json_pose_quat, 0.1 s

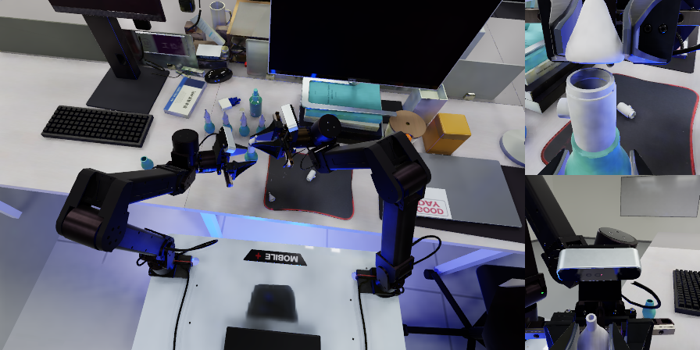R 282 74 221, -27 95 15, 96 28 1, 19. L 280 88 150, 31 -93 -17, -95 -32 1, 38. Camera -156 32 819, 49 2 -87, 7 -100 1
{"right": {"position": [0.282, 0.074, 0.221], "rotation": [0.604, -0.390, -0.523, -0.458], "gripper": 0.019}, "left": {"position": [0.280, 0.088, 0.150], "rotation": [0.378, 0.621, -0.444, 0.524], "gripper": 0.038}}

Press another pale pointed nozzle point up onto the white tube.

{"right": {"position": [0.284, 0.075, 0.218], "rotation": [0.606, -0.396, -0.518, -0.455], "gripper": 0.000}, "left": {"gripper": 0.000}}
